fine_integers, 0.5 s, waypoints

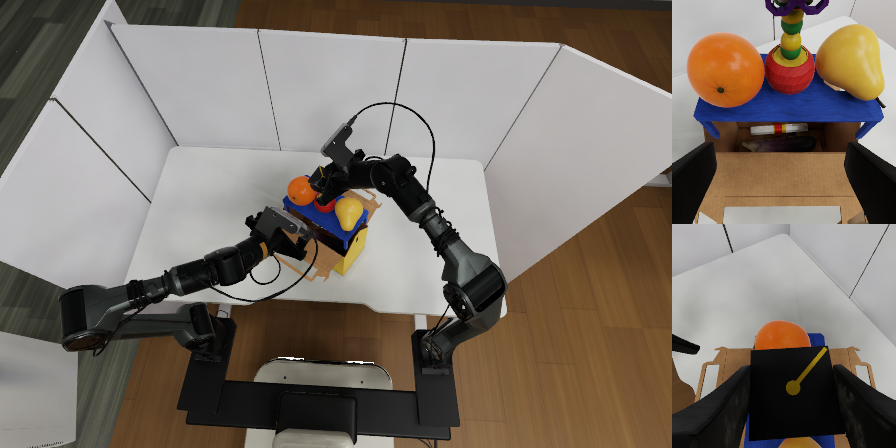R 321 13 379, 38 63 -68, 85 -52 0, 54. L 224 82 305, 69 -43 -58, -53 -85 0, 89. Camera -153 -38 1067, 46 2 -89, 5 -100 1
32111,1333,37934,-22362,-12578,-9800,5433,22400,8194,30529,24840,-7104,12866,8860

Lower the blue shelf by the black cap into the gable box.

32367,2142,26149,-22180,-12618,-9843,4264,22402,8175,30549,24841,-7113,12837,8936
